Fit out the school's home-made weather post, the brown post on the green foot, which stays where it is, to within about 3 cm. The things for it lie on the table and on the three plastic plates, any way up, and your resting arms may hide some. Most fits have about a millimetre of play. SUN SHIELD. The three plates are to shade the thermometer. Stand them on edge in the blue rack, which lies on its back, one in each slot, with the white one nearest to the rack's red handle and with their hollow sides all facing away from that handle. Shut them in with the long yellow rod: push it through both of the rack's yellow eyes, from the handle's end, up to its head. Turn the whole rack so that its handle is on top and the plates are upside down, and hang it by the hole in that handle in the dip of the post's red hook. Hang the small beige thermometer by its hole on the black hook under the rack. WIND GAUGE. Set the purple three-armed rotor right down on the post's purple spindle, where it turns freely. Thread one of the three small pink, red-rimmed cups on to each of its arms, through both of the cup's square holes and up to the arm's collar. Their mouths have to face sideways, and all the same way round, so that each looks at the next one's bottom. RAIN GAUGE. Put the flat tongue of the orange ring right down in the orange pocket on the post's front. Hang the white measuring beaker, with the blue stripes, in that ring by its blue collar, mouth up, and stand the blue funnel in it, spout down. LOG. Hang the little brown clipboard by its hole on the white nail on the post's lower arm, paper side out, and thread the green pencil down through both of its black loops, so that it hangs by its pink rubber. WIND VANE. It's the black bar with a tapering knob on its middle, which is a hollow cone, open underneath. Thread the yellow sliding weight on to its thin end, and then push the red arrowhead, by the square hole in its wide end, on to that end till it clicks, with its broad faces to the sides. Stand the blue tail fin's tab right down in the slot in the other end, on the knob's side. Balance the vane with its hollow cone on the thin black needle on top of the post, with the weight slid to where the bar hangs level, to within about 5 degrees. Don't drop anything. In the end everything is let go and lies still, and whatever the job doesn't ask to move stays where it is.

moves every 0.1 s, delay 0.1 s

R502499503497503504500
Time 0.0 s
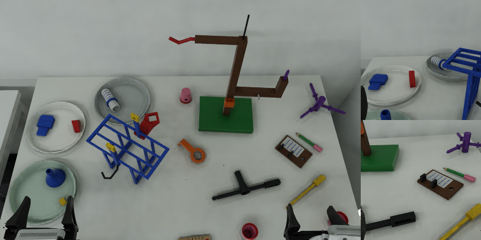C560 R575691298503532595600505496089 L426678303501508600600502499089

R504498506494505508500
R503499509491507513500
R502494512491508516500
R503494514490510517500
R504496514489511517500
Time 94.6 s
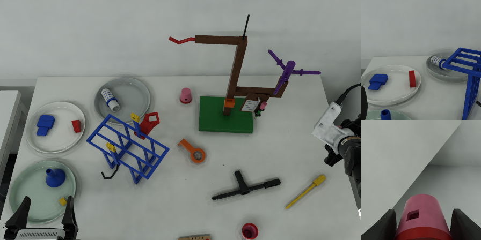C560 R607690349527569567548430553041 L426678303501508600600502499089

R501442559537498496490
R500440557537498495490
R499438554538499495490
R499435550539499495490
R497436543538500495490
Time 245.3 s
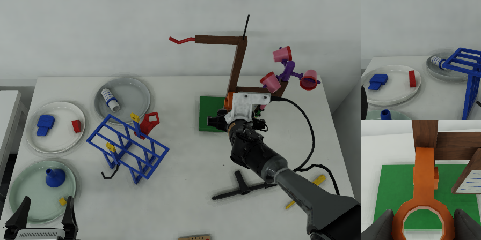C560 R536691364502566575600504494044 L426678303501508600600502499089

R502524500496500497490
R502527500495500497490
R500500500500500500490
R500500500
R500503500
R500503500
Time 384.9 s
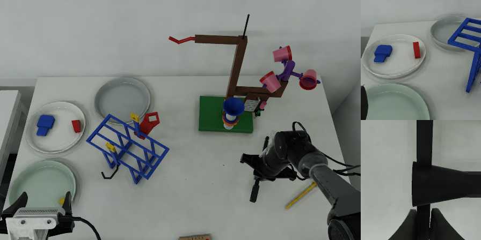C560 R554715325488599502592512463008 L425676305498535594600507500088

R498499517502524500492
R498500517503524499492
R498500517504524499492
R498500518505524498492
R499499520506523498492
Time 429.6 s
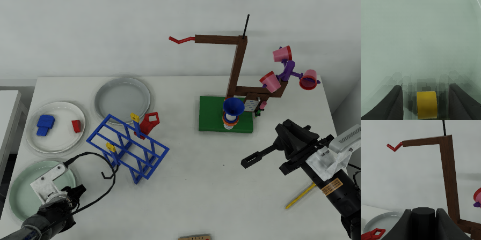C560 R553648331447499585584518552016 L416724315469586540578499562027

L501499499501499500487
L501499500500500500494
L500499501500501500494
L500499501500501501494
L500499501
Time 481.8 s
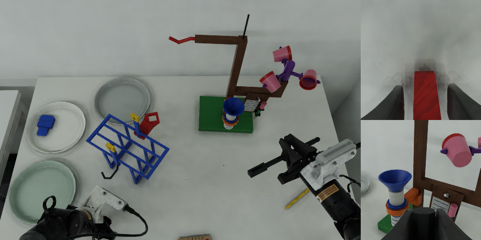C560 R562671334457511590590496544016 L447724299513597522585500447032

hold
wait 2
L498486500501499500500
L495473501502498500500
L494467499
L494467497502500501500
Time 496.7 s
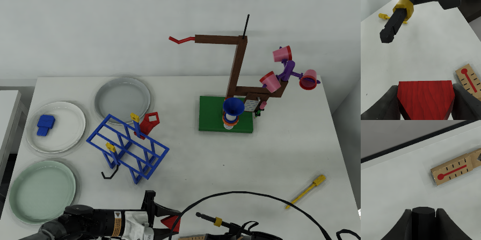C560 R526702279486597522406480529016 L499698292590542508484550415037

R517501503507484487490 L517473499497501486490
R518501505507487488490 L516476499497500487490
R518501506507490488490 L516478501497499488490
R519501507507491488490 L515479501497499488490
R519501508506494489490 L513479502498499488490
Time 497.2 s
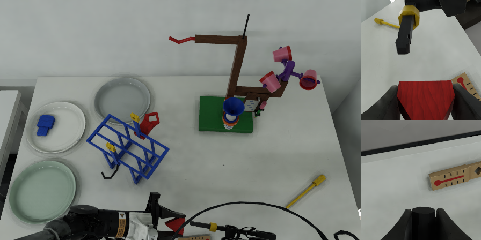C560 R525702277486596523402483512016 L501698291591541505483548414037

R520501508506496490490 L512477503499500488490
R520502508505498490490 L511476503499500488490
R520501509505498490490 L510476503499500488490
R520502509505498490490 L510475503499500488490
R517501507504499491490 L510475502499500488490
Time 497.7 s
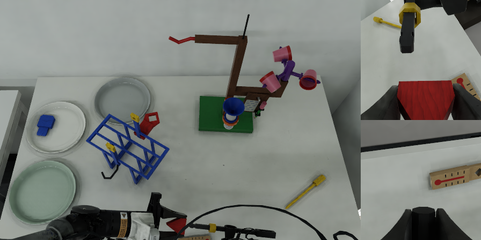C560 R526702278487596525402485508016 L502698291591541505483547413037

R512501505503499494490 L509477501499500489490
R507500503502500497490 L507482499499500491490
R503500501 L505487498500501494490
L503492497500502496490
L502495498
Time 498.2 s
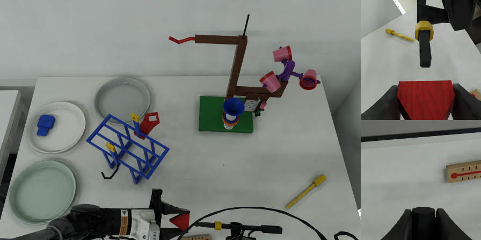C560 R530702279493596528401490506016 L504693292594534506489548413037

L501498498
hold
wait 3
L499498495502500501490
L498495491504500501490
L501497492503500501490
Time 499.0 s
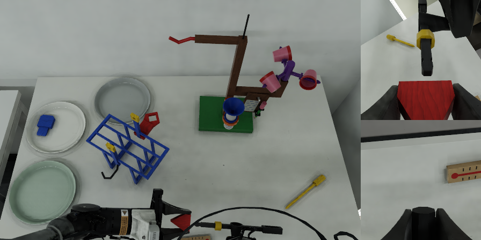C560 R530702279493596528401491507016 L505692291595532505488549413037

L503500497
L505503502
L505502504
L504502505
L502501505
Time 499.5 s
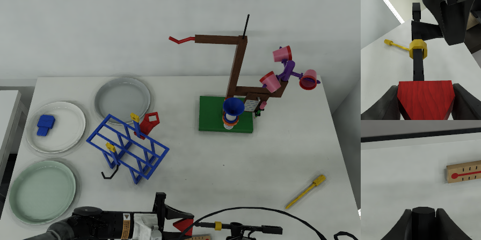C560 R530702279493596528401491507016 L506691289595532504486550415037

L501501504
L500501504
L500501503
L500501504
L500501503
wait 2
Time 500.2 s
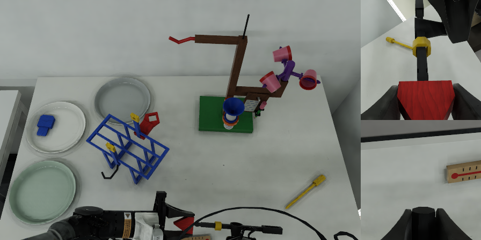C560 R530702279493596528401491507016 L507692290594532505488550414037

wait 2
L502500500
L504500500
L505500500
L505500500
L505500500
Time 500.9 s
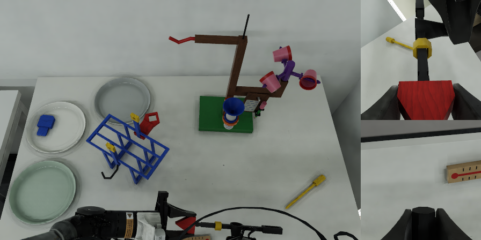C560 R530702279493596528401491507016 L508692290594533505488550414037

L505500500
L505500499
L505500499
L506500499
L508500499
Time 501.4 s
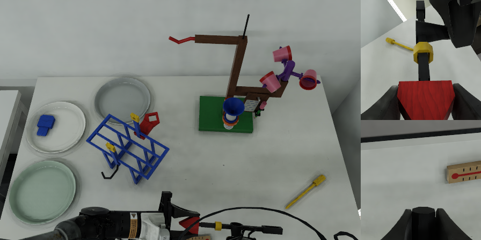C560 R530702279493596527401491507016 L510692290594533506488550414037

L507500499
L504499499
R498499501 L502498499
R498499501 L501498499
R498499501 L501498499
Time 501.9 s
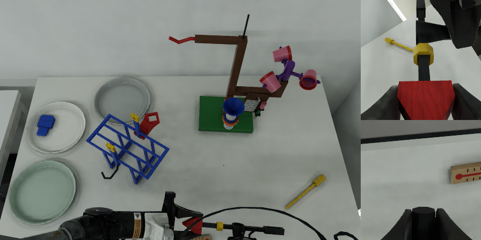C560 R531702279494596527401492508016 L512693290594533506488550414037

R498499500 L501498499
R498499500
hold
L503499499
L506499499
L507500499
L508500499
L508500499
L509500499
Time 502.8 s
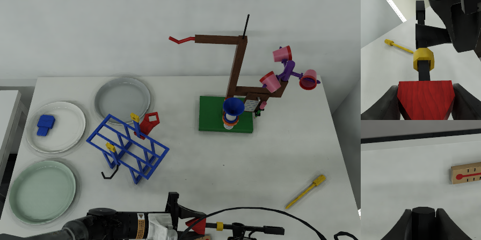C560 R531702279495596527401492508016 L514693290594533506488550414037

R497499501 L510499499500501498490
R495499501 L511498498
R494498501 L511497497
R492497501500498503490 L512496496500502498490
R490496501501497503490 L513495496501502497490
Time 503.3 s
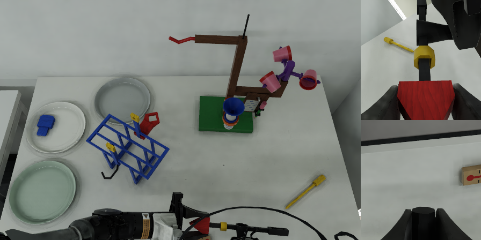C560 R534703279498596527401496510016 L516694290594534507488550414037

R488496501501497504490 L500500500500500500490
R486496501501496505490 L500500500
R485496501501496505490
R486496501501496505490
R486496501501496505490 L500499500500500500514
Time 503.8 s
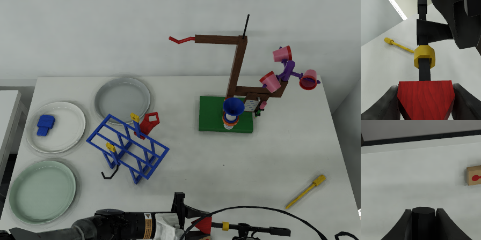C560 R535703279500596526401497511016 L517695290594534507489550414037

R485496501501496505490 L500499500500500500512
R487496501501497505490 L500500500500500500508
R502501499
R507503498499502497490
R507503498499502497490
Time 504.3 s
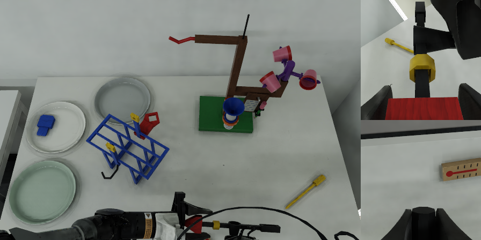C560 R529701279491596528401489505016 L517694290594534507489550414049

R507503499499502497490 L491496498
R506503499499502497490 L484493497499500499500
R505503499 L480492495
R504502499 L485495495
R503502499 L488495495
R502502500 L488496496
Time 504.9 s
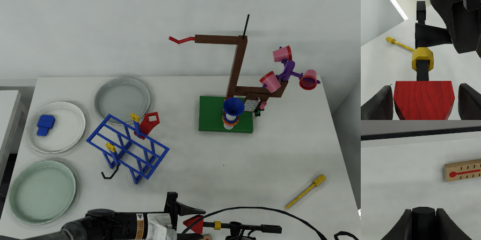C560 R529701279492596528401490506016 L513692290594533507489549414049

L488496497
L488497496
L490498496
L490499498
L490499499500500501500
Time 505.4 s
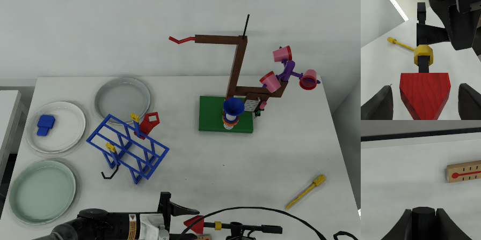C560 R530702279493596528401491506016 L509691289594533507489550414049

L491500499
L493501499
L495503499
L496503499
L497502499
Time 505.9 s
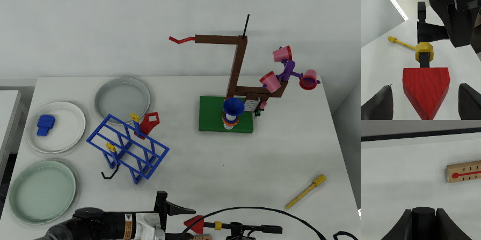C560 R530702279493596528401491506016 L507690290594533507489550414049

L497502499
L498501499
hold
hold
hold
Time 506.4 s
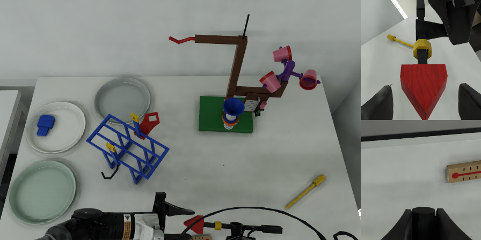C560 R530702279493596528401491506016 L506690289594534507489550414049

hold
R505509502499505499490 L496497508503496500500
R510517503498510498490 L491494516506492500500
R516524504500510499490 L487490522508489500500
R518526504502508501490 L485488525508488500500
R516529505505500504490 L483487526509487500500
R513530507507494506490 L482486527509486500500
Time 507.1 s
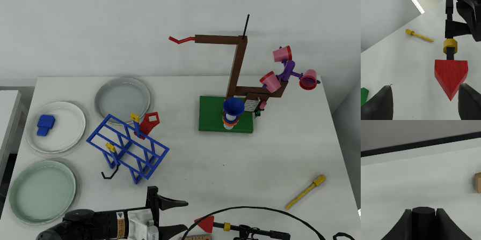C560 R536710279500596526402495517016 L503686295593531518497557418049

R503519507504500508490 L480485528509485500500
R494508506500509508490 L480485529508484500500
R490499505497516509490 L480483529508484500500
R491498503495520509490 L479481530508484499500
R491496502495521510490 L478479530508484499500
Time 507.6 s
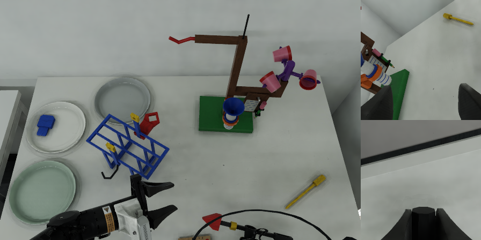C560 R539717281494596528404487525016 L495679304589526538512567427049

R491495502495522510490 L478478531508484499500
R490494503496521510490 L477479530507484500500
R490493503496520510490 L476478531507483500500
R490492503497518510490 L475479530506483500500
R491492503497516510490 L474479530505483500500
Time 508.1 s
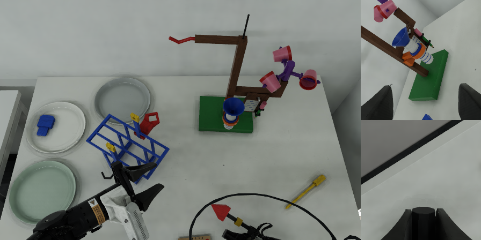C560 R538716281493597524417481553016 L487671314580520557526574438049

R492493503497516509490 L473479529505483500500
R492493503498515509490 L472478529504483499500
R491493503498515509490 L471479528503482499500
R491493504498516509490 L470480528502482499500
R490492504498517510490 L470481527501482499500
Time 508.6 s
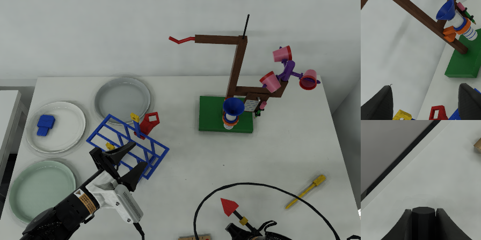C560 R538716281492597521432479570016 L476663324565515574540577450049

R490492505498517511490 L469482527500483499500
R489492505497518511490 L470486526498484500500
R489492505497518511490 L470489527497484500500
R489491505497519511490 L470493526496484500500
R489491505498519512490 L469497526495484500500
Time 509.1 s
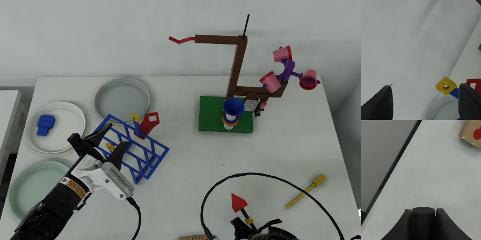C560 R538715281489598518452479585016 L464658334547515587551576460049

R489490506498520512490 L469501525493485501500
R488490506498520512490 L469502524493485501500
R490490506498521512490 L470504523492486501500
R490490506497522513490 L471505522492486500500
R492491506497523513490 L472508520491487499500
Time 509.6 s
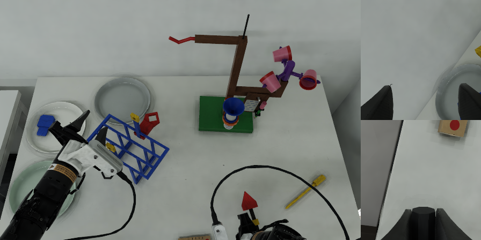C560 R537714281486598516478481596016 L451659343528523593560572465049

R493492505497523512490 L474510519490488499500
R494491505497523512490 L475511517490489498500
R494490506498524513490 L476512516490490498500
R494488506498524513490 L476513516490490497500
R494487507499524513490 L477513515490490496500
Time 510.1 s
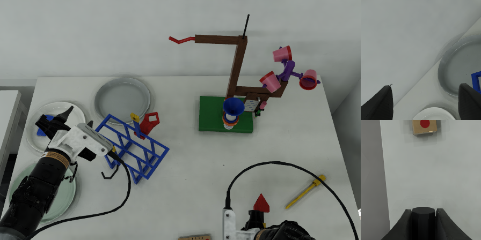C560 R538712282480597516510485598016 L441664349512535593569565466049

R495486507499523513490 L477513514490490495500
R497485506499523513490 L478513513490491494500
R499482508501523514490 L478513513490492495500
R501480510503522514490 L479514513490493495500
R502476512506521515490 L479515512490493495500
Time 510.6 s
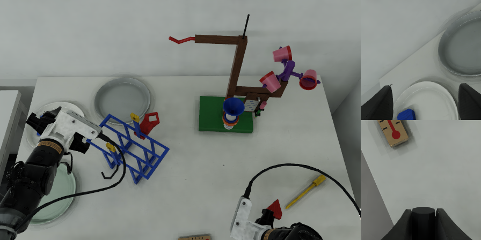C560 R538708283474594522542490590016 L431671353502548588579553470049

R503472514508520515490 L480515512491493495500
R505464516512518516490 L478517512490493495500
R506458518515516516490 L477519512489493496500
R507452518519513516490 L475521512488494497500
R506448518521510516490 L475522511488495497500
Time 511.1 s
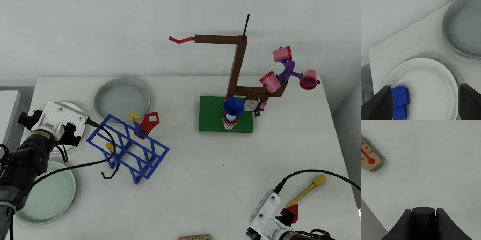C560 R542698287466585540565491575016 L422680357496561579587541473049

R501458515517506512490 L483514508492497498500
R503457515518505512490 L483516507491498498500
R506452515520506513490 L480519508490498498500
R503458514518504511490 L484514506492499499500
R505454514519505512490 L483517506491499498500
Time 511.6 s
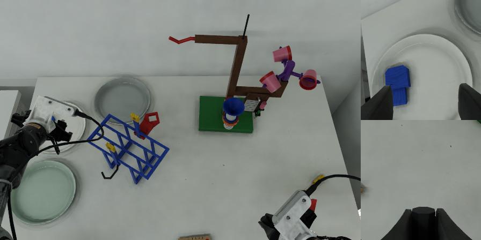C560 R547686290462571559574485565016 L413690361494572569591532475049

R507450514521506513490 L480520506490499496500
R504455512518504511490 L484515504492500496500
R504450512520504513490 L485516503492500495500
R505444513522504514490 L485517504492500494500
R503447512521503514490 L488513504493500495500
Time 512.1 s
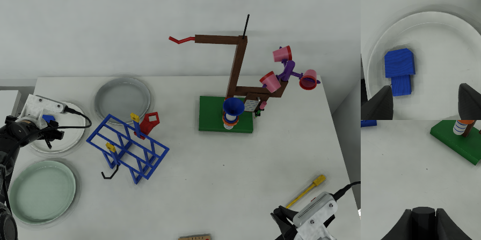C560 R553676292462558572581483556016 L405699363496579561594524476049

R505442511522503515490 L487515503493500493500
R507439509524503516490 L486517503493500492500
R504446508520502513490 L490512501494501493500
R505446506521502513490 L493509501495501493500
R504445504521501512490 L496506501496501493500
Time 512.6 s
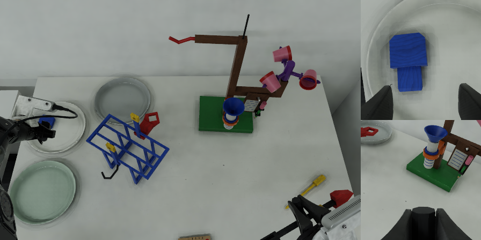C560 R558664295464539585588485544016 L398708366500584554597513479049

R504445503521501512490 L497504500497501493500
R503447502521500510490 L498504499497502494500
R502451502520499509490 L500502499497502494500
R501455501519499507490 L501500499498503495500
R500458500517499506490 L503498499498503495500
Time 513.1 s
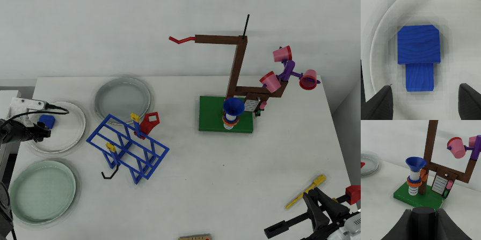C560 R563654296467522592592488536016 L393713367504586551598506483049

R497462500515498505490 L505495498498503496500
R498464500514498504490 L505494498499503496500
R498465499514498503490 L504493497499503496500
R499465499514498502490 L503494497499502496500
R498466499514498502490 L503493497499503496500
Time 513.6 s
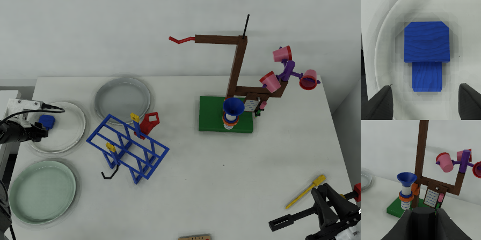C560 R566649296469514594594490532016 L391715367505586550599503485049

R498467499514498502490 L505493497499503496500
R495470498512497502490 L507492497499504497500
R493473498511496501490 L509491498499504497500
R491475497510495500490 L510490498499504497500
R491475497510495500490 L510490498499504497500
